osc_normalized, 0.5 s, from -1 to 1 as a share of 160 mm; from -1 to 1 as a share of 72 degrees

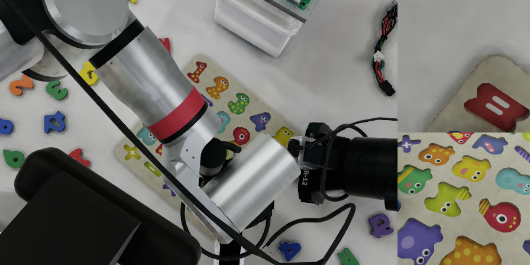R 304 -103 20, -31 76 -56, 92 38 0, 0. L 207 -64 18, 0 0 -100, -49 87 0, 49. Camera 148 -45 826, 15 10 -98, 54 -84 0

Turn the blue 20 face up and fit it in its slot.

[-0.041, 0.032, 0.191, 0.000, 0.000, 0.000, 1.00, 0.022, 0.069, 0.182, -0.004, 0.006, 0.049, -0.12]
